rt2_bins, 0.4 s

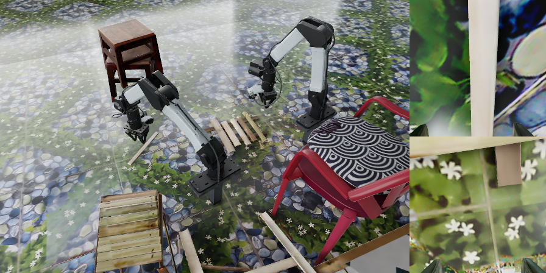R 247 -214 124, -1 -1 -100, 93 -37 -1, 45. L 450 403 60, -3 0 -100, -88 -48 2, 46. Camera -552 726 1049, 59 -41 -70, -58 -81 -1

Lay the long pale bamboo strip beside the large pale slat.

0 128 128 128 128 128 128 136 124 116 104 127 128 126 136
